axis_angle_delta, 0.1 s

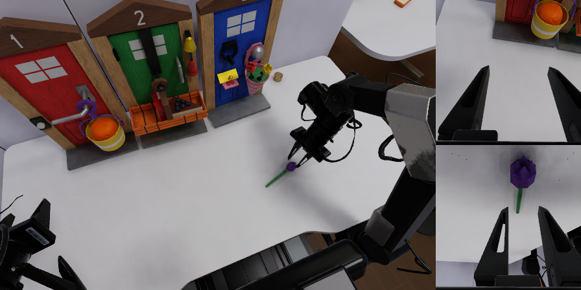R 267 -232 59, -11 38 -92, -95 -30 -1, 25. L 268 340 266, 86 3 -51, 9 -99 11, 58. Camera 66 70 677, 46 -16 -88, -34 -94 0

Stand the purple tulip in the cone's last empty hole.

right position: -0.1 0.9 -1.6; rotation: 0.41 -0.90 -0.13 0.3; gripper: 2.6
left position: 0.0 0.0 0.0; rotation: 0.92 -0.09 0.39 0.1; gripper: 5.9
